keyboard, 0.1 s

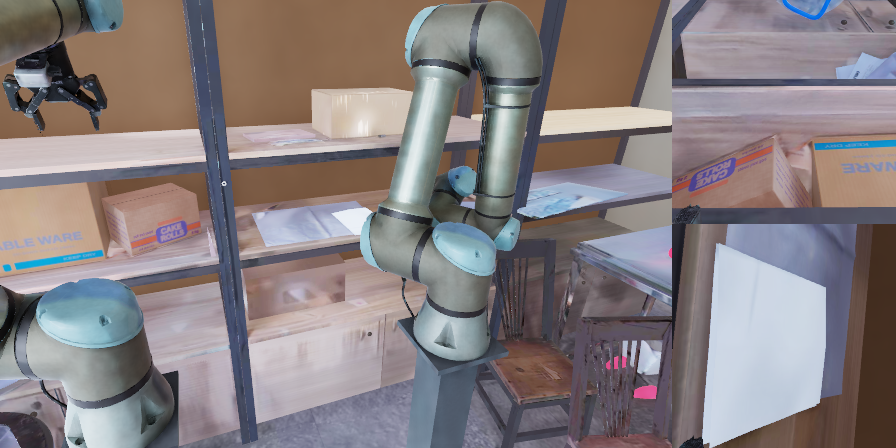R 192 440 1155, -40 50 77, -25 -87 43, 87. L -519 137 784, -16 90 42, -94 -1 -34, 87. Camera 545, 0 40 92, 100 -1 0

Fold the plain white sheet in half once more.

R> d1 r3 s3 k1 l1
